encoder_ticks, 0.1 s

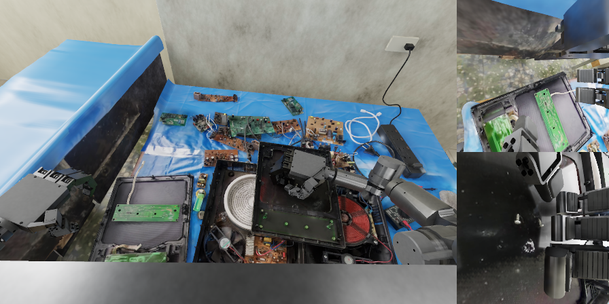R joints -66 88 -98 38 109 -71 62, 445 -182 83, -18 32 -93, -77 -63 -7, 0, tips -62 -84 119, -59 -90 114, -31 -92 92, -6 -90 64. L joints -136 -19 34 119 -103 72 -122, 296 415 215, -5 0 -100, 98 19 -5, 78, tips -58 69 138, -74 156 130, -52 182 130, -11 105 32. Torso joints 18. Base. Camera 59 0 762, 62 1 -78, 1 -100 -1
1301,3054,938,2479,3286,1244,2751,0,-62,-84,119,-59,-90,114,-31,-92,92,-6,-90,64,504,1833,2436,3399,882,2864,659,78,-58,69,138,-74,156,130,-52,182,130,-11,105,32,18,0,0,2048

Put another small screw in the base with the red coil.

1285,3050,930,2530,3285,1258,2784,0,-62,-84,119,-58,-90,113,-31,-92,92,-6,-90,64,504,1833,2436,3399,882,2864,659,78,-58,69,138,-74,155,129,-52,181,130,-11,105,32,18,0,0,2048
